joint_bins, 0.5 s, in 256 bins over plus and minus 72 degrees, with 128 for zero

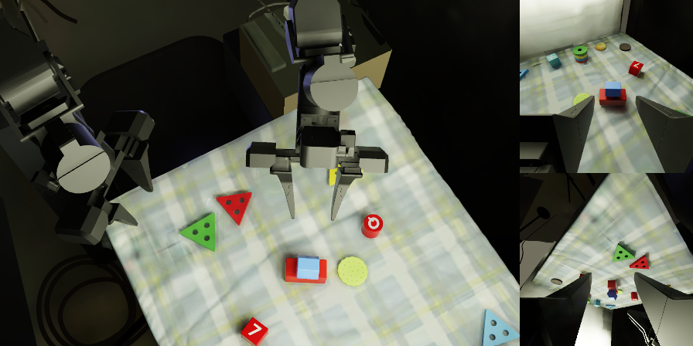R joints 9 89 66 -42 -13 146, 353 -154 125, 37 29 -88, -70 71 -6, 50. L joints -20 105 62 8 8 6, 465 54 108, 71 -41 -57, -50 -86 0, 50. Camera 718 -159 935, -37 19 -91, 46 89 0

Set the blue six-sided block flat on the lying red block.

done
